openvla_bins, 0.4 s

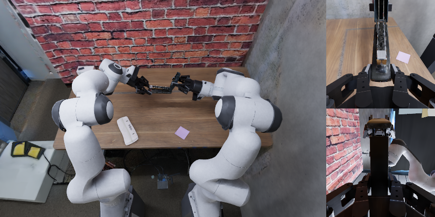R 71 -159 1105, -97 -22 -5, -16 81 -56, 31. L -85 -118 1211, 82 43 38, -16 81 -57, 36. Camera 1188, -1 -55 -84

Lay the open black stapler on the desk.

138 122 122 136 106 149 0 135 124 134 124 156 116 0
